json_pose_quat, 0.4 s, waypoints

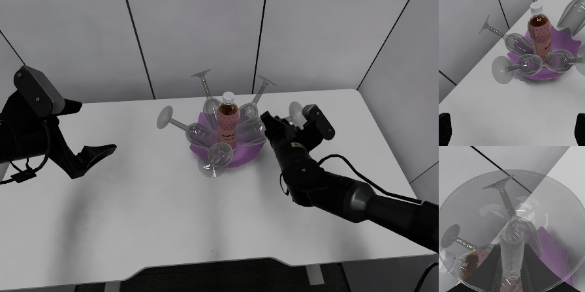R 414 -157 224, 91 -5 -40, -35 -62 -70, 13. L 335 214 339, 61 -51 -60, -75 -61 -25, 99. Camera 28 8 702, 57 -4 -82, -7 -100 0
{"right": {"position": [0.414, -0.157, 0.224], "rotation": [0.217, -0.748, 0.377, -0.501], "gripper": 0.013}, "left": {"position": [0.335, 0.214, 0.339], "rotation": [0.082, 0.782, -0.435, 0.438], "gripper": 0.099}}

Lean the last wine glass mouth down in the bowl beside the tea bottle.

{"right": {"position": [0.431, -0.168, 0.184], "rotation": [0.143, -0.734, 0.394, -0.535], "gripper": 0.000}}
